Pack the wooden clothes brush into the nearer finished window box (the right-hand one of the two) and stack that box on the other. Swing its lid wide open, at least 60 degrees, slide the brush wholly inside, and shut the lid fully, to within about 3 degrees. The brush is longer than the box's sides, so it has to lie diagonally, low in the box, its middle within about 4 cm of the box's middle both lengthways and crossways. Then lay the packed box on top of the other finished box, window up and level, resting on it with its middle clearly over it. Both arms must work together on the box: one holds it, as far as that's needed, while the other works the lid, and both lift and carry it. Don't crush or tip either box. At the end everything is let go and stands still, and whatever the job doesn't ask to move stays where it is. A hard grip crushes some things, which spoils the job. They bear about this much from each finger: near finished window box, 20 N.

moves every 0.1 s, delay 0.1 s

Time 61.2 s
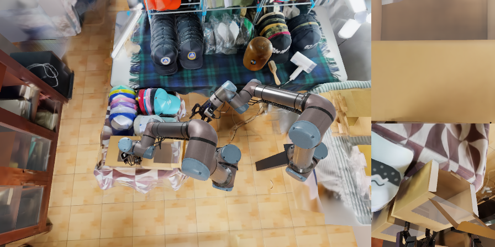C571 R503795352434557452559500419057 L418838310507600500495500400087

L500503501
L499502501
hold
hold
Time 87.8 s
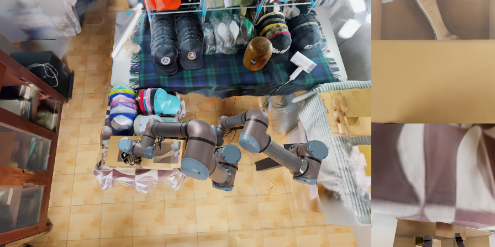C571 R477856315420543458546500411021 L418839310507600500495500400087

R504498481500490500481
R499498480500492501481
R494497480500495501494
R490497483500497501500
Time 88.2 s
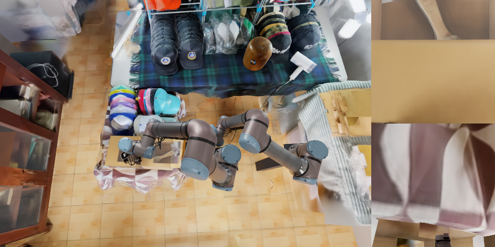C571 R478856311424543452553499415000 L418839310507600500495500400087

R486498487
R482500491
R483500495
R483500501
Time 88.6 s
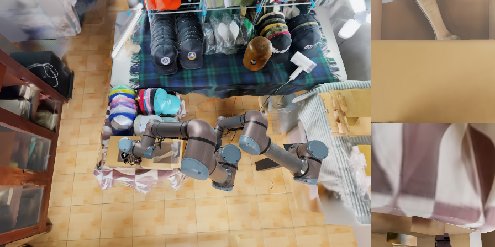C571 R474856307424542450555500416000 L418839310507600500495500400087

R485500506
R488500508
R491500511
R493500513
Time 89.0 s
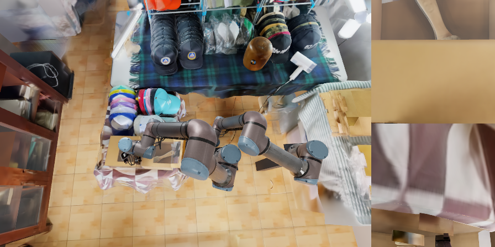C571 R471856308424542450555500417000 L418839310507600500495500400087

R494500514
R496500511
R496500511
R497500511
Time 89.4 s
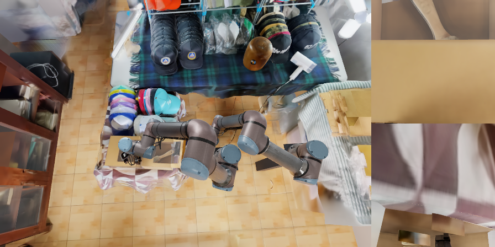C571 R469856311424542450555500417000 L418839310507600500495500400087

R497500511
R497500511
R497500509
R497500508
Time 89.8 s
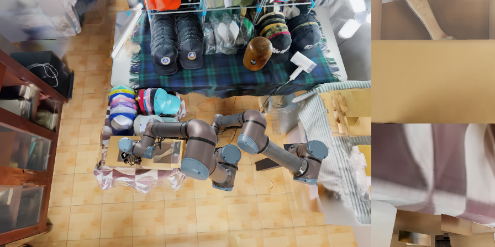C571 R469856313424542450555500417000 L418839310507600500495500400087

R498500508
R498500507
R498500507
R498500507
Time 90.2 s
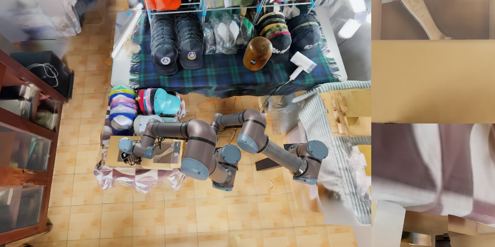C571 R468856315424542450555500417000 L418839310507600500495500400087

R498500506
R498500506
R499500505
R499500505
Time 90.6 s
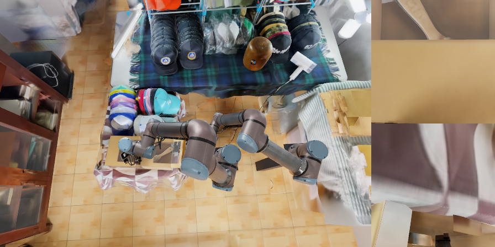C571 R468856316424542450555500417000 L418839310507600500495500400087

R499500505
R499500505
R498500505
R498500505
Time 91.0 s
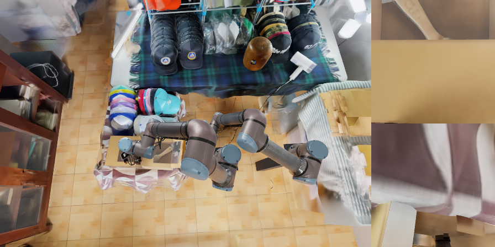C571 R467856317424542450555500417000 L418839310507600500495500400087

R498500505
R499500505
R499500505
R499500504
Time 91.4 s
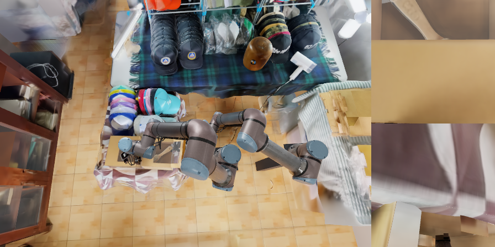C571 R467856318424542450555500417000 L418839310507600500495500400087

R499500503
R499500503
hold
hold
hold
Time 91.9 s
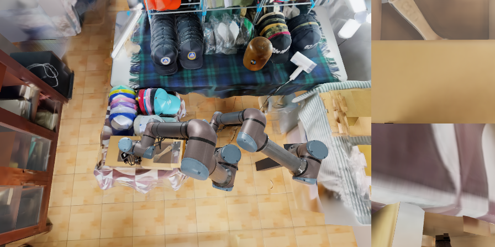C571 R467856319424542450555500417000 L418839310507600500495500400087

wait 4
R506499501
R511498503
R517497506
R517494506
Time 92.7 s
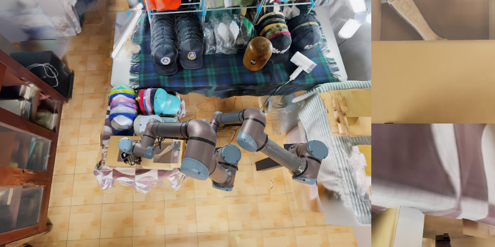C571 R468856319425542450555499417000 L418839310507600500495500400087

R517492509
R518492511
R518491513
R518491514
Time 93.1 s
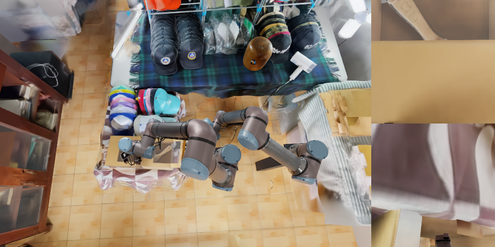C571 R472856321425542450555499417000 L418839310507600500495500400087

R518491514
R519491515
R520479524502495499500
R522467534503490497500
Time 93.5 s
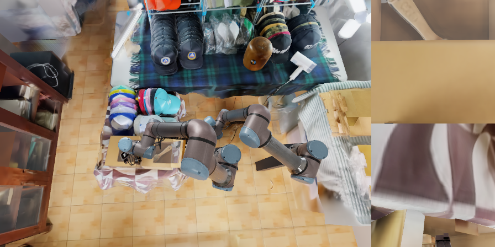C571 R476854325425542450555500417000 L418839310507600500495500400087

R522453543504484495500
R521443550505480494500
R517432542504483495500
R513423532503486496500
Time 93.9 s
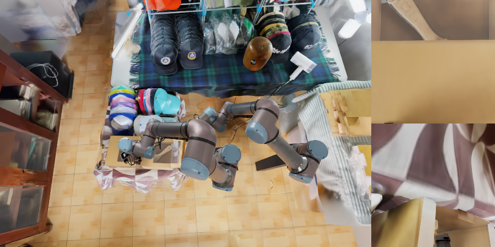C571 R481845335432547443564500423000 L418839310507600500495500400087

R504418519502491498500
R497417509501495499500
R492434502
R489452499
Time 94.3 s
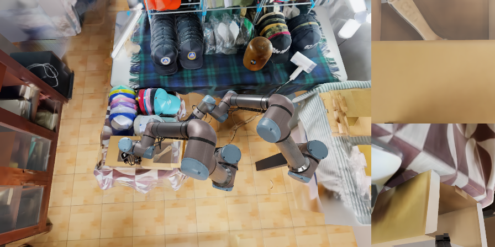C571 R483827341439550438571499429000 L418839310507600500495500400087

R488469497
R489480496
R489487496
R490490497
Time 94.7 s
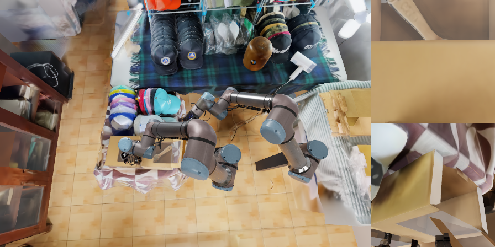C571 R480819340439550438571499430000 L418839310507600500495500400087

R491492497
R492494497
R493496497
R494497497
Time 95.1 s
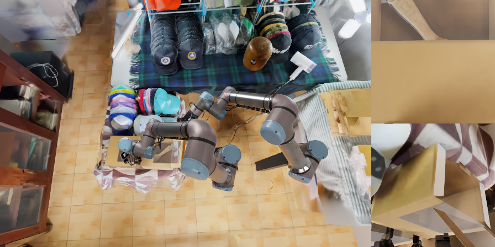C571 R478817340439550438571500430000 L418839310507600500495500400087

R495497497
R495497498
R495498498
R496498498
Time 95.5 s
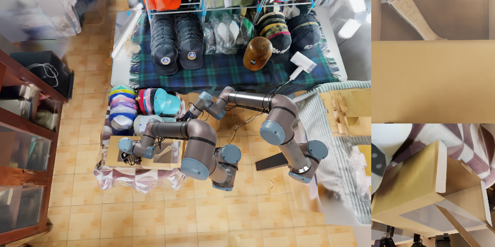C571 R477816339439550438571500430000 L418839310507600500495500400087

R496498498
R496498498
R496498498
R496498498
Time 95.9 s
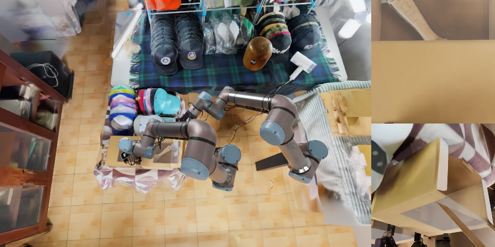C571 R476815339439550438571500430000 L418839310507600500495500400087

R496498498
R496499498
R496499498
R496499498
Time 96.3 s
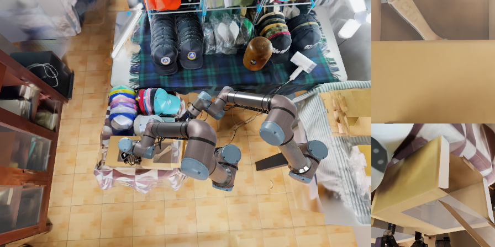C571 R475815339439550438571500430000 L418839310507600500495500400087

R497499498
R498499498
hold
hold
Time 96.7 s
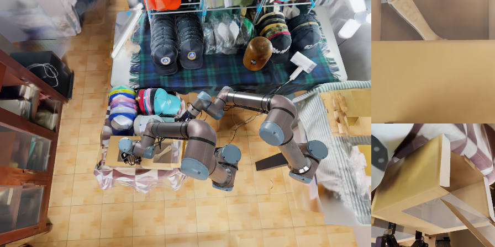C571 R474814339439550438571499430000 L418839310507600500495500400087

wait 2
R501500494
R501501488
R502501483
R503501479
R503500477
R508501482
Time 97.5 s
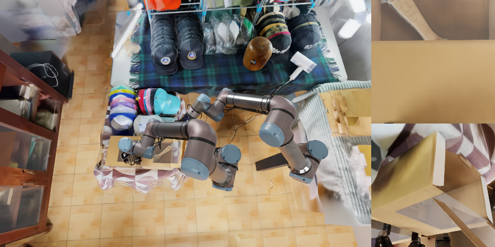C571 R474815335440550438571499430000 L418839310507600500495500400087

R512504487 L500500500
R517506491 L500499500
R519508494 L501499500
R521509496
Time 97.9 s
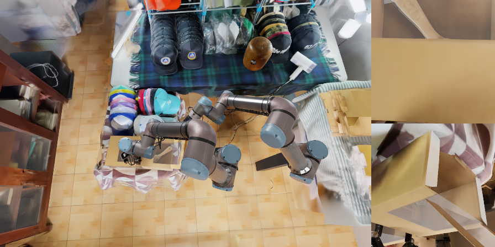C571 R477817331440550438571499430000 L418839310507600500495500400087

R519507498
R518509499 L500499500
R516511499
R515514499 L500499500
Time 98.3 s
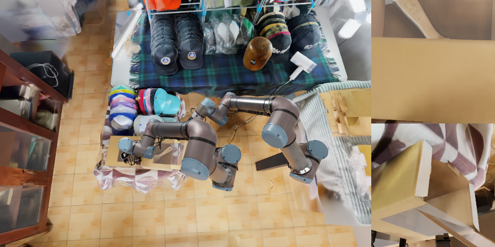C571 R481819330440550438571499430000 L418839310507600500495500400087

R515515499
R515517499
R514516499
R512518497 L500499500
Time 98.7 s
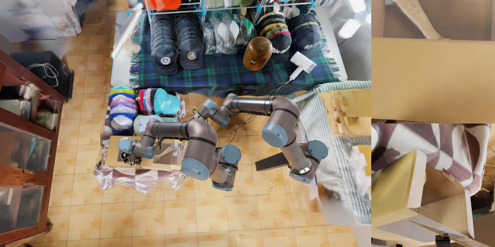C571 R485823330439550438571499430000 L418839310507600500495500400087

R509520496
R507521494
R506522493 L500499500
R506523492
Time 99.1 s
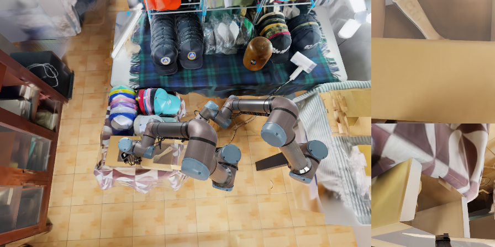C571 R487827329439550438571500430000 L418839310507600500495500400087

R505520492 L500499500
R503520492 L499499500500500500478
R501520491 L499499500500500500478
R499520489 L499499500500500500478
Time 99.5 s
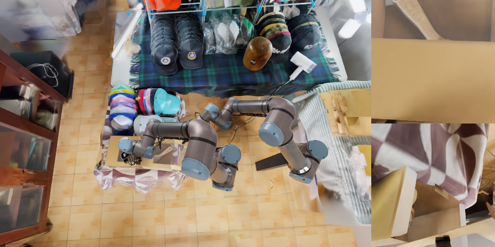C571 R488832327439550438571500430000 L418838310507600500495500400087

R497521488
R497521488 L500499500500500500485
R496519489
R494517489 L500499500500500500478
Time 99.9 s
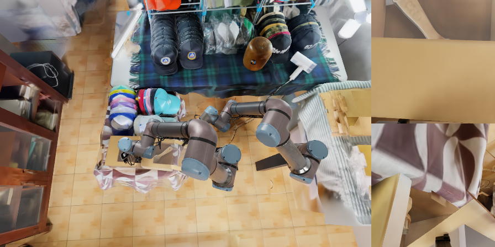C571 R487837324439550438571499430000 L418838310507600500495500400065

R491515488500502501500 L500499500500500500478
R489514486499502502500 L500500500500500500478
R488514486499503502500
R488513486499503502500 L500500500500500500486
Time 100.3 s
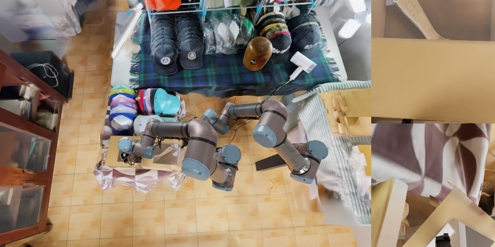C571 R485841321439549439571499429000 L418838310507600500495500400051

R487511486498504502500 L500500500500500500478
R486509486498505503500 L500500500500500500478
R485507486498506503500 L500500500500500500478
R485506487498506503500
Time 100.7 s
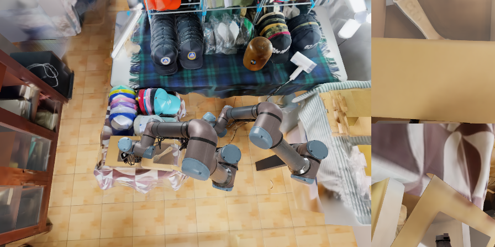C571 R482844318436548440568500427000 L418838310507600500495500400040

R486505487498505503500 L500500500500500500485
R489504490498504502500
R490501492498504502500 L500500500500500500478
R490498493499503502500 L500500500500500500478
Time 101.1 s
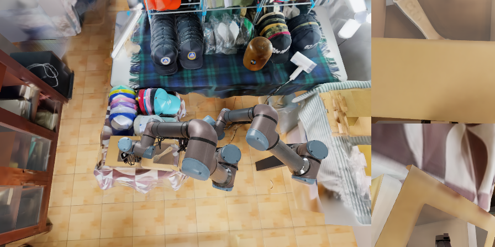C571 R479845315432545442565500424000 L418838310507600500495500400021

R491495494499503501500 L500500500500500500478
R491494494499503501500
R492494495499503501500 L500500500500500500486
R492494496499503501500
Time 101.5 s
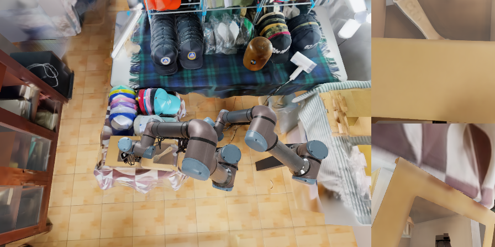C571 R476845313430544443563500422000 L418838310507600500495500400000

R494495497
R494496497
R495496497500502501500
R495496497
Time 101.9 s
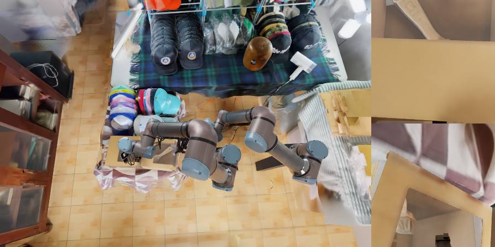C571 R475843312429543445561499421000 L418838310507600500495500400000

R496496498
R496496498
R497496499500501500500
R497496499
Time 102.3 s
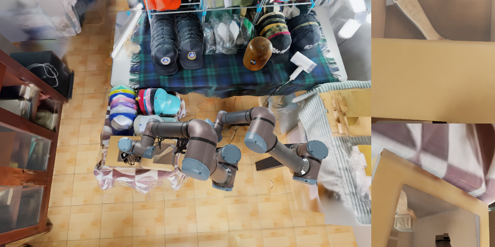C571 R474843311428543445560500420000 L418838310507600500495500400000

R497496499500502500500
R497496499
R497495499
R497495499
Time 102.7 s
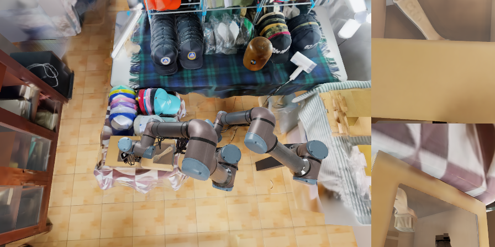C571 R473842311428543446559499420000 L418838310507600500495500400000

R497495499
R496494499
R496494499500501501500
R496494499
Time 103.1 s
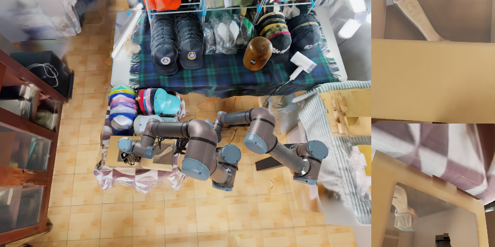C571 R472842311427543447559499419000 L418838310507600500495500400000

R497494499
R498495500
R499496500
R499497500
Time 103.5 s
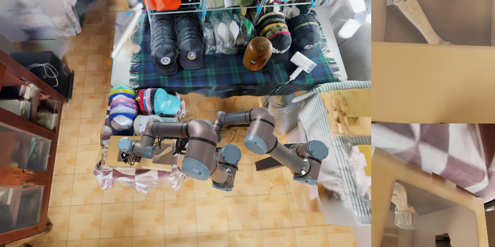C571 R472841310427543447558499419000 L418838310507600500495500400000

R499497500
R499497500
R500497501
R500498501
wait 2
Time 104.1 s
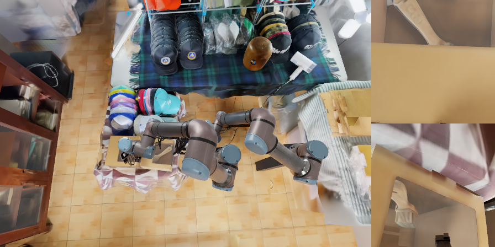C571 R472840310427543447558500419000 L418838310507600500495500400000

hold
hold
R500501500
R499501500
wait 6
R500502499
R500502499
hold
hold
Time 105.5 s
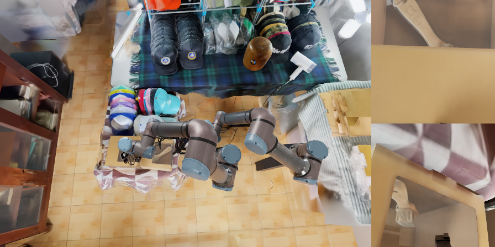C571 R471840310427543447558500419000 L418838310507600500495500400000

hold
hold
R499500500
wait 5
R499500500
R498500500
hold
hold
hold
hold
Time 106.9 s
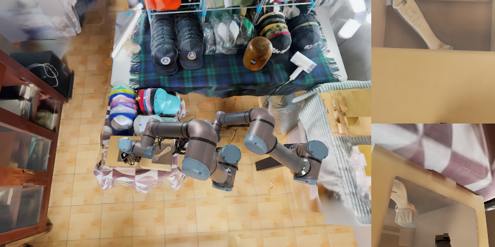C571 R470840310427543447558500419000 L418838310507600500495500400000

hold
R500500500
R499500500
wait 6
R499500500
hold
hold
hold
hold
R500498501 L501499500
R500496501 L501497500
R500492501 L501493500
R500489501 L501490500
R499483501 L501486500
R499478501 L501482500
